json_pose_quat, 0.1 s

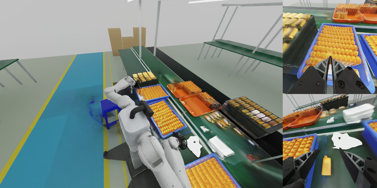R 386 -175 127, 80 6 -59, -8 -97 -22, 65. L 355 624 180, 71 -2 -71, -3 -100 0, 5. Camera -131 -337 1024, 34 67 -67, 89 -45 0
{"right": {"position": [0.386, -0.175, 0.127], "rotation": [0.080, -0.888, 0.086, -0.444], "gripper": 0.065}, "left": {"position": [0.355, 0.624, 0.180], "rotation": [0.006, 0.924, -0.015, 0.383], "gripper": 0.005}}

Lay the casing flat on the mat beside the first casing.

{"right": {"position": [0.384, -0.173, 0.125], "rotation": [0.081, -0.889, 0.086, -0.443], "gripper": 0.066}, "left": {"position": [0.355, 0.624, 0.182], "rotation": [0.006, 0.924, -0.016, 0.383], "gripper": 0.000}}
